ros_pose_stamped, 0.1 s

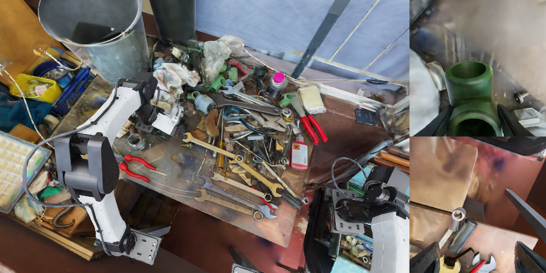R 268 -351 128, 2 -7 -100, -99 -17 -1, 66. L 398 270 56, -3 -7 -100, -100 9 3, 37. Camera 154 0 753, 36 11 -93, 28 -96 -1
right_pose: {position: {x: 0.2676, y: -0.3507, z: 0.1283}, orientation: {x: 0.764, y: -0.644, z: 0.033, w: 0.021}}
right_gripper: {position: 0.0665}
left_pose: {position: {x: 0.3977, y: 0.2700, z: 0.0563}, orientation: {x: 0.673, y: -0.739, z: 0.016, w: 0.037}}
left_gripper: {position: 0.0371}

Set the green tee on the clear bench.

right_pose: {position: {x: 0.2936, y: -0.2809, z: 0.1447}, orientation: {x: 0.796, y: -0.604, z: 0.033, w: 0.015}}
right_gripper: {position: 0.0731}
left_pose: {position: {x: 0.3937, y: 0.2634, z: 0.0397}, orientation: {x: 0.671, y: -0.739, z: 0.025, w: 0.056}}
left_gripper: {position: 0.0000}
